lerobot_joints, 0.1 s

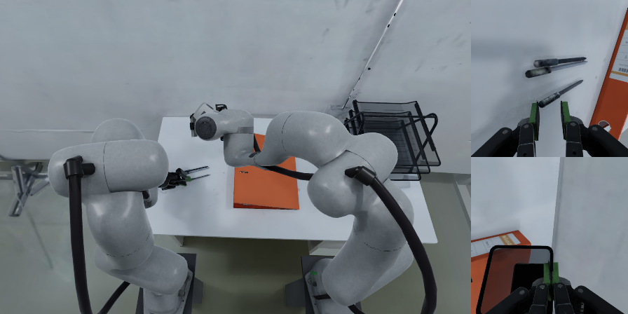R joints 29 21 14 -110 -62 139 -6, 570 101 201, 61 -12 -78, 79 11 60, 4. L joints -17 13 29 -155 -87 132 70, 377 274 30, 26 -62 -74, 29 -68 67, 30. Camera -94 47 1144, 47 1 -88, 2 -100 0
{"right_j1.pos": 29.1, "right_j2.pos": 21.3, "right_j3.pos": 14.4, "right_j4.pos": -110.4, "right_j5.pos": -62.0, "right_j6.pos": 138.9, "right_j7.pos": -5.8, "right_grip.pos": 4, "left_j1.pos": -17.1, "left_j2.pos": 12.8, "left_j3.pos": 29.2, "left_j4.pos": -155.4, "left_j5.pos": -87.2, "left_j6.pos": 132.5, "left_j7.pos": 70.2, "left_grip.pos": 34}

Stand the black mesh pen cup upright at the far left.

{"right_j1.pos": 26.8, "right_j2.pos": 20.9, "right_j3.pos": 14.9, "right_j4.pos": -111.3, "right_j5.pos": -57.9, "right_j6.pos": 145.8, "right_j7.pos": -1.2, "right_grip.pos": 0, "left_j1.pos": -16.3, "left_j2.pos": 7.1, "left_j3.pos": 32.2, "left_j4.pos": -157.5, "left_j5.pos": -79.9, "left_j6.pos": 133.4, "left_j7.pos": 66.3, "left_grip.pos": 34}
